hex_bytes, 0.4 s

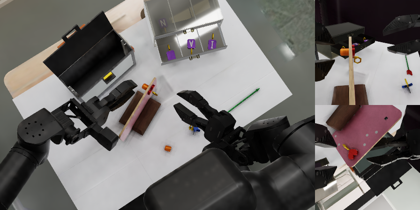R 68 1182 206, -71 39 59, 20 -69 69, 39. L -80 1193 244, 64 50 59, -26 86 -44, 30. Camera 1338, 0 99 16, 100 0 0

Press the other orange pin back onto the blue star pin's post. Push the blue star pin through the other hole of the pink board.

80281975E6C297B4DBA21800800800800800800B8B
